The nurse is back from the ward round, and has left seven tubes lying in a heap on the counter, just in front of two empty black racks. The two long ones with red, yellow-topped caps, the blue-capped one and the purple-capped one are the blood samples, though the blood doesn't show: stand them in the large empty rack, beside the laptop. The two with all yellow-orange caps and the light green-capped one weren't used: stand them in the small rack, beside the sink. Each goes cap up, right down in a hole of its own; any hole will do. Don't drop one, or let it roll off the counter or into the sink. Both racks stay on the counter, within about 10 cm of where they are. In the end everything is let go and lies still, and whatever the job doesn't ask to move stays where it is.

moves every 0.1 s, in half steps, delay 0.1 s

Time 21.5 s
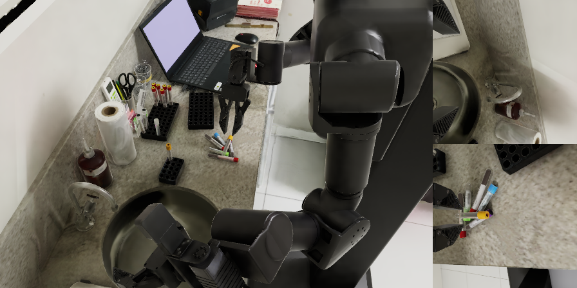C548 R508716456487591461595499468023e587664513 L453675335431558544555501584103e559670352

R497510503
R497522503504502499500
R497534505
R498538500504502499500e487496513
R499536496e483494514
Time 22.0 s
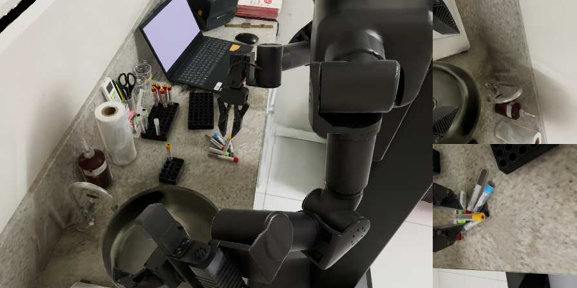C548 R508721456487592462594500467023e586664513 L453675335431558544555501584103e559670352

R497530495
R496524493
R497518495
R499512496
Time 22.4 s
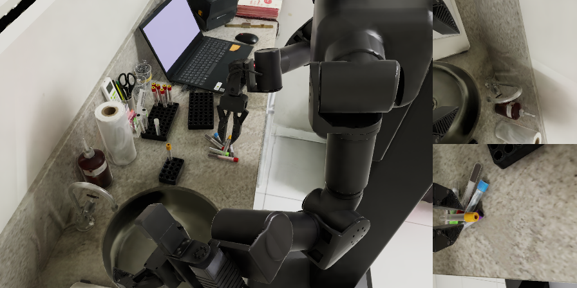C548 R507726455487592464594500467023e585664514 L453675335431558544555501584103e559670352

R500510498e492496508
R501506498500500500496e489496513
R499502504
R499500502500500500477
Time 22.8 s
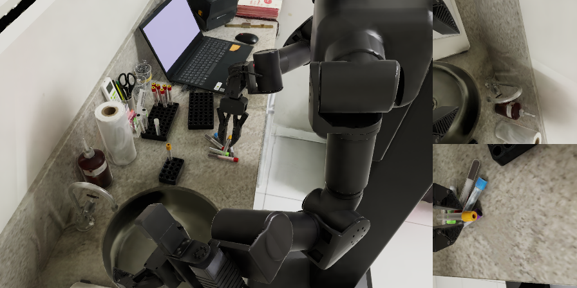C548 R507728454487592463594500467021e584663515 L453675335431558544555501584103e559670352

R499500502500500500479
R497498503500500500487
R497498503500500500489
R499490502500500500489
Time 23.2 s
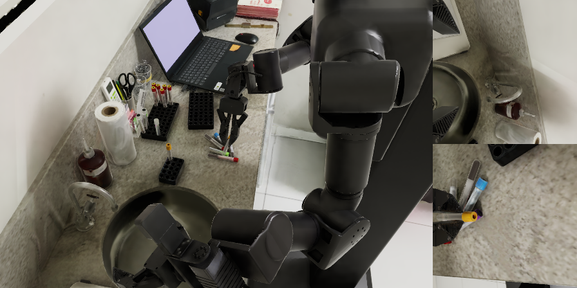C548 R507728454487592463594500467011e583663515 L453675335431558544555501584103e559670352

R500480500500500500489
R500462498e476490520
R501450498e467488524
R498442499
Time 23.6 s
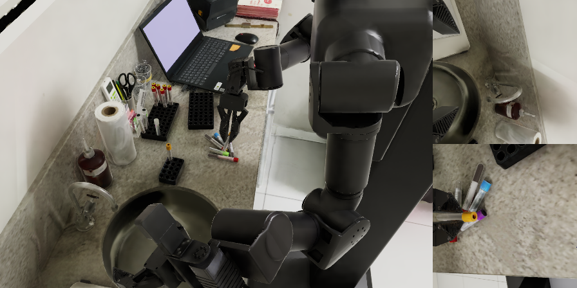C548 R507724455488592463594499466011e582662517 L453675335431558544555501584103e559670352

R497442497
R497464497
R497486497
hold
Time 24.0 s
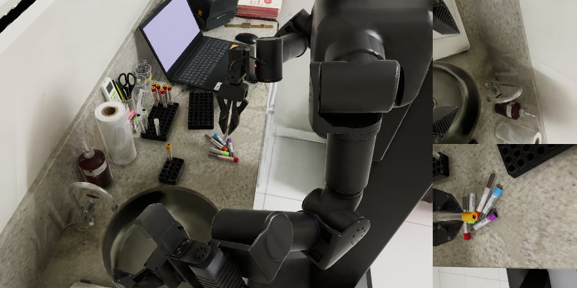C548 R507714455487592463594500467011e576660520 L453675335431558544555501584103e559670352

hold
hold
R497498497506492507490
R493496496510484516490
R488496493514476523490
